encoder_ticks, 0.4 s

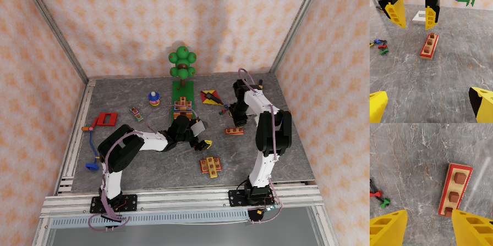R joints 3 108 84 -61 0 83, 368 -283 72, 7 1 -100, -98 -18 -7, 51. L joints -46 113 58 27 22 12, 289 -122 79, 25 -86 -44, -96 -28 -1, 92. Camera -175 4 956, 52 -3 -85, -5 -100 0
2079,3280,3002,1353,2044,2990,51,1526,3337,2704,2359,2296,2184,92

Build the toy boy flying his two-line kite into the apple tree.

2083,3346,3130,1294,2013,2745,50,1526,3337,2704,2359,2296,2184,93
